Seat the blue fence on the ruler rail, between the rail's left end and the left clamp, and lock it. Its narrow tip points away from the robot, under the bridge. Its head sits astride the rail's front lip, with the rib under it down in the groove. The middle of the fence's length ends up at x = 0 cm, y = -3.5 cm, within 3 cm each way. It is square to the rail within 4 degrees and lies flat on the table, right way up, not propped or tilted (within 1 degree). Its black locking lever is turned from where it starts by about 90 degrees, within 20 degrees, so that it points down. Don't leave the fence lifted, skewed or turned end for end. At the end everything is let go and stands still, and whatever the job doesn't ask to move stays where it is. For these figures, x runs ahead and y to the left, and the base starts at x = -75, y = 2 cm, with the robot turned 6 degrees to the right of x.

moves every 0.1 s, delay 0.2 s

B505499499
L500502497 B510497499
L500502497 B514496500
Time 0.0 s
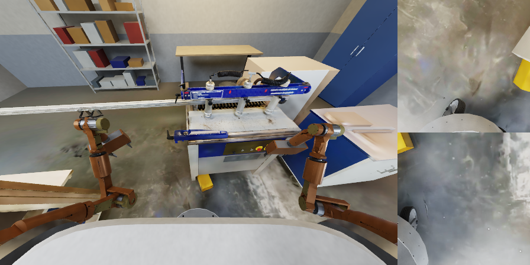C548 R614651340499598518600501502084e626644274 L386647343497598520576489564084e404644281 E500549

L499501498 B517495500
L499501498 B518494500
L500501498 B518494500
B519494500
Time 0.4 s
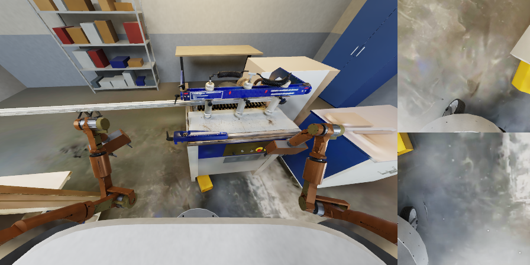C548 R615654338499598518600501501084e626647272 L387651343498598520577489563084e404647281 E500549

B519494500
B519494500
B518494500
B518494500
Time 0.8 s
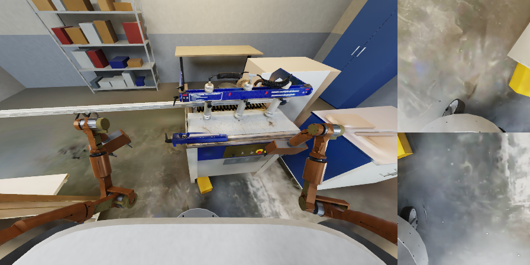C548 R610653336499598518600501501084e621646270 L382650340498598520577489563084e400646278 E500549

B518494500
B514495500
B509497500
B505498500
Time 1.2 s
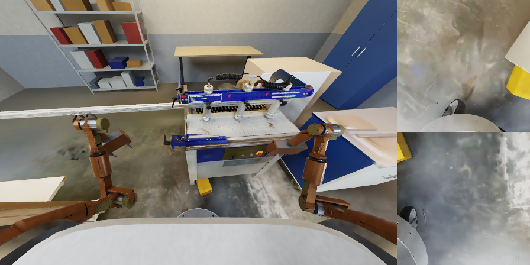C548 R610653343499598518600501501084e621646276 L382649347498598520576489563084e399646284 E500549

hold
hold
hold
hold
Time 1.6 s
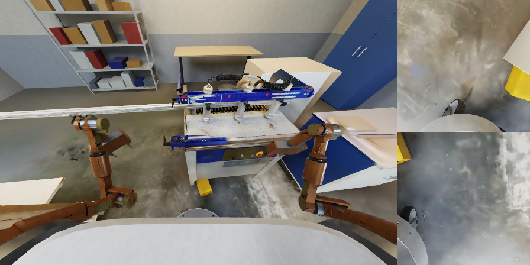C549 R608649336499598518600501501084e618642270 L380645341498598520577489563084e397641280 E500549

L503498504501502500500e500499502
L511494513502508500500e499497508
L523488525504515500500e499494516
L536481536506522500500e500490523
L547474543508527500500e499487530
L557469545509532501500e498483534
L565465543510536502500e499479538
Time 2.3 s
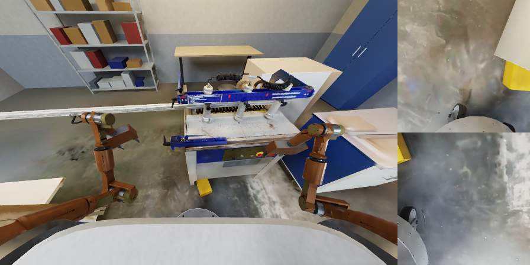C549 R608649336499598518600501501084e618642270 L395638355506596528592484535084e397637289 E500549

L572463537510539502500e499475540
L576462529509541503500e499470542
L577462520508541505500e500466543
L574465512507540506500e500462543
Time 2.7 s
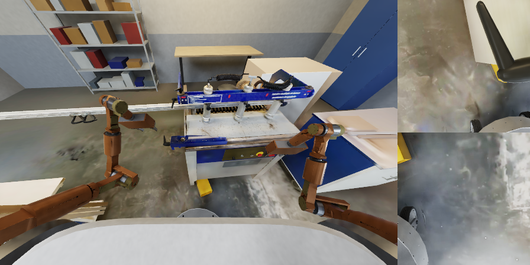C549 R608649336499598518600501501084e618642270 L426623371521592533596487474084e396627305 E500549

L569470504506539506500e500461540
L561475497504537507500e500459537
L554479491502534507500e500458534
L545483488501531506500e500458530
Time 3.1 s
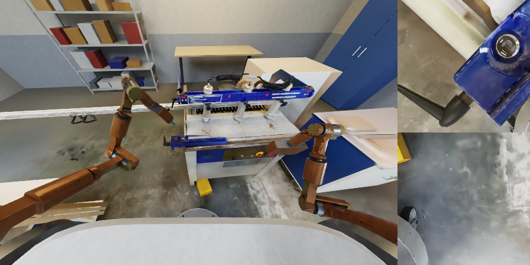C549 R608649336499598518600501501084e618642270 L457610373531592525564499424084e396611321 E500549

L535487487499527506500e499460526
L527489488498523506500e500461522
L520491489498519505500e500465518
L514493491498515504500e499470514
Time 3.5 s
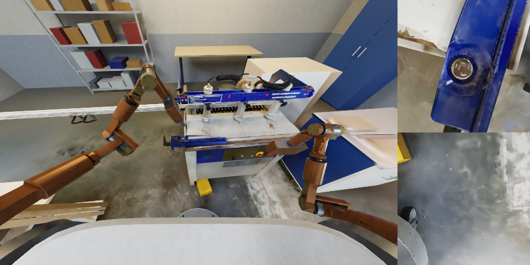C549 R608649336499598518600501501084e618642270 L473605367530595511527502404084e396594333 E500549

L510494493498512503500e499475511
L507495494498508502500e500482507
L503497497499504501500e500490504
Le500497501
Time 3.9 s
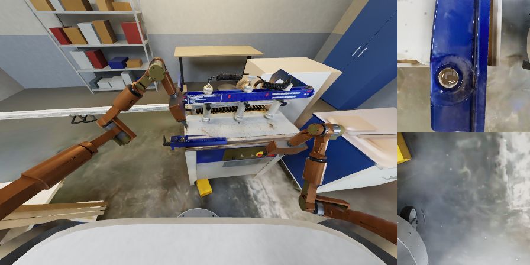C549 R608649336499598518600501501084e618642270 L478602364526596502508500400084e396584338 E500549

hold
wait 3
L503520504e499511496
L508566510e495535484
L509600509e493551474
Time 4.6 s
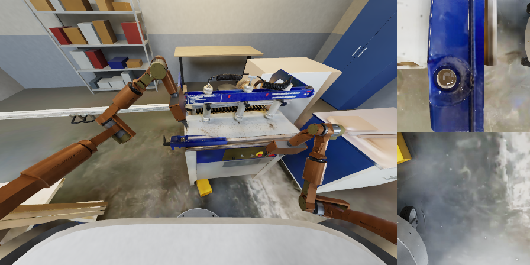C549 R608649336499598518600501501084e618642270 L479604364527596502507500400084e395586337 E500549

L504586503e493543477
L500539498e496519489
L500507499
hold
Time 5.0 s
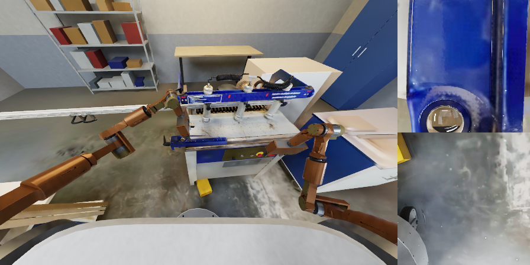C549 R608649336499598518600501501084e618642270 L480637367525597501507499400084e394598330 E500549

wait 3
L503505500
L507509501
L505506501
L504507501
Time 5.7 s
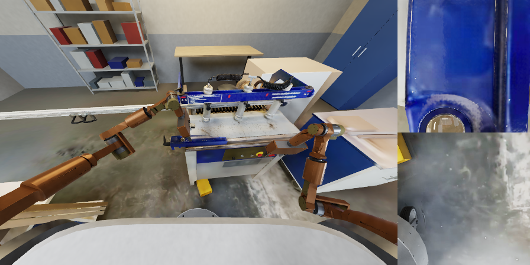C549 R608649336499598518600501501084e618642270 L482637367526596502507500400084e394599330 E500549

L506510501
L506511500
L506511500
L505512500
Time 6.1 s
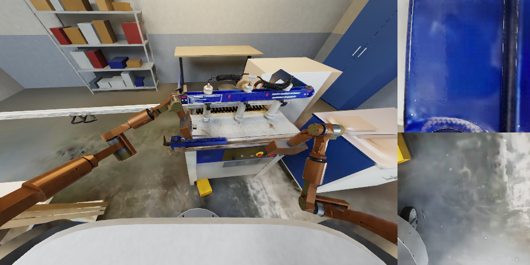C549 R608649336499598518600501501084e618642270 L484641368526596502507500400084e396600329 E500549

L504512500
L503511500
L503511500
L503512500
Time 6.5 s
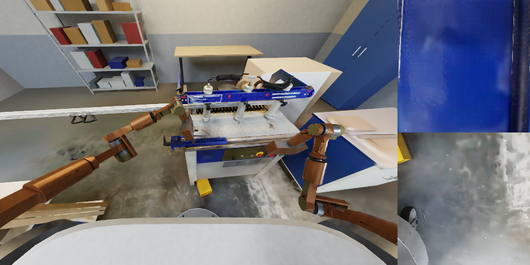C549 R608649336499598518600501501084e618642270 L486644368527596502507500400084e397601328 E500549

L500500500500500500500 B500500500
L500500500
L497515498
L499501498
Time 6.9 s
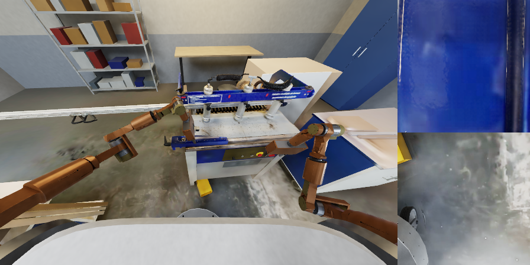C549 R608649336499598518600501501084e618642270 L489644368529596502508500400084e398601329 E500549

L491504500500501503500
L497497499
L497501500
hold
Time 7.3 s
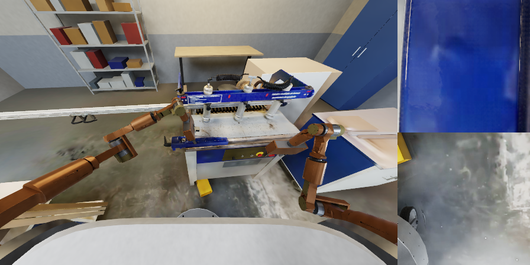C549 R608649336499598518600501501084e618642270 L488644368528596502507500400084e397601328 E500549

hold
L499495500500500502500
L497490500500499503500
L497490498
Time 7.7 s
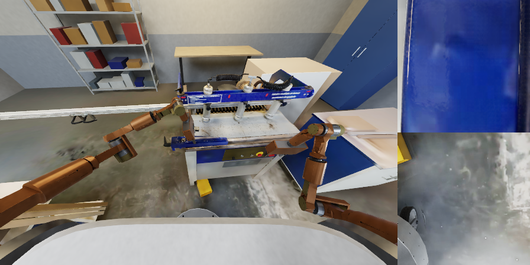C549 R608649336499598518600501501084e618642270 L487644368526596502507500400084e397601329 E500549

L498489497
L498492496
L498496496
L499498498
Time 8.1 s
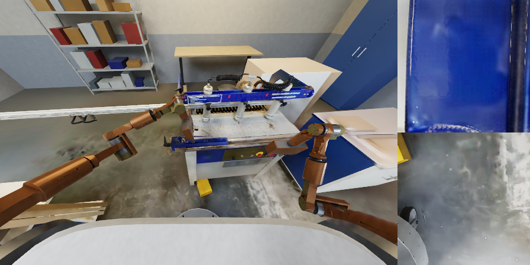C549 R608649336499598518600501501084e618642270 L485640367524597503508501400084e397599330 E500549

hold
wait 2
L503505499499500498500
L505509498
L505510498
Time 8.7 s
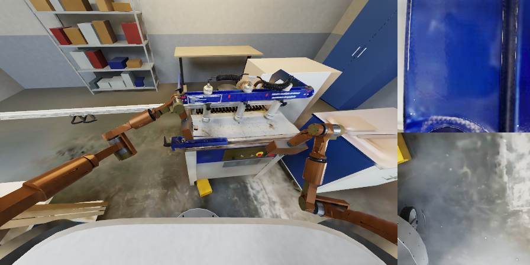C549 R608649336499598518600501501084e618642270 L486640366525597503508501400084e397599330 E500549

L506510499
L505509500
L504508501
L503508501
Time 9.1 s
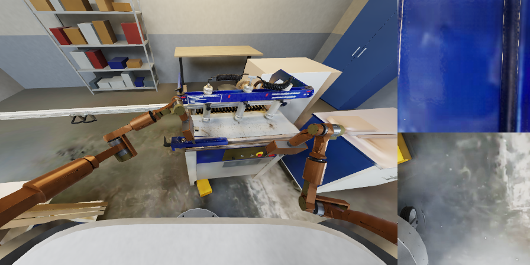C549 R608649336499598518600501501084e618642270 L487643366526596502508499400084e397601329 E500549

L502508501
L502509501
L502509501
L502509500
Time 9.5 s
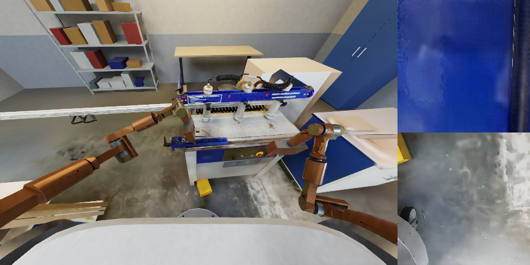C549 R608649336499598518600501501084e618642270 L488647367526596502508499400084e398602328 E500549

L502510499
L500509499
L500507500
L500505500
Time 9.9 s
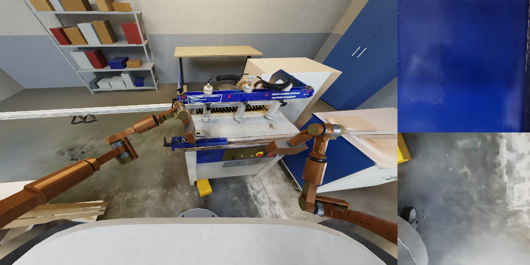C549 R608649336499598518600501501084e618642270 L489650367526596502508499400084e399603327 E500549

L500503500
L500502500500500500460
L500501500500500500460
L500500500500500500460
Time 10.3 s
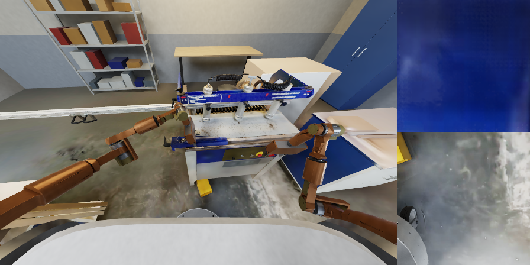C549 R608649336499598518600501501084e618642270 L489652367526596501508499400078e399604326 E500549

L500501500500500499460
L500501500500500500460
L500495500
L501489500
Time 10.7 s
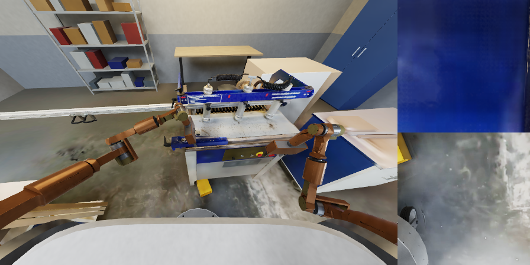C549 R608649337499598518600501501084e618642270 L489652367527596502509499400078e399604327 E500549

L500488500
L499487500
L501486500
L501486500
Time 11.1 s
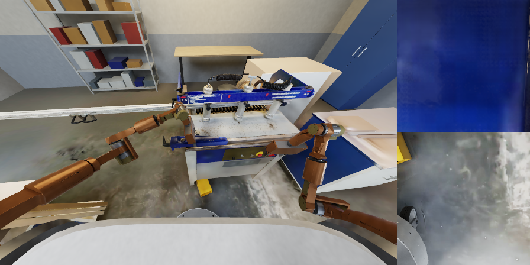C549 R608649336499598518600501501084e618642270 L488649365524597501508499400078e399603327 E500549

L501491501
L501496501
hold
hold
